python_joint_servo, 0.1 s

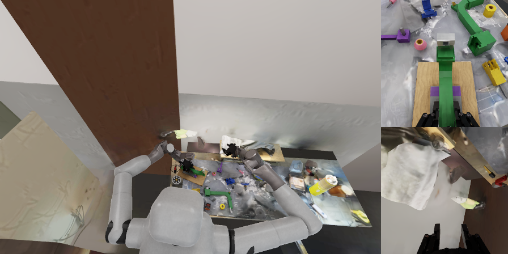R joints 100 74 -96 -107 -114 -41 -16, 532 -241 282, 68 40 -62, -66 71 -26, 35. L joints -76 19 101 -54 -46 -4 -63, 463 -33 57, -23 -68 -69, -95 32 1, 22. Camera -102 -39 1193, 65 4 -76, 8 -100 2
right.servo_j([1.750, 1.296, -1.670, -1.869, -1.996, -0.720, -0.280])
right.gripper.move(0.035)
left.servo_j([-1.320, 0.330, 1.759, -0.939, -0.796, -0.067, -1.103])
left.gripper.move(0.022)

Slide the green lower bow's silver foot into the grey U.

right.gripper.move(0.034)
left.servo_j([-1.318, 0.357, 1.759, -0.969, -0.800, -0.030, -1.061])
left.gripper.move(0.012)
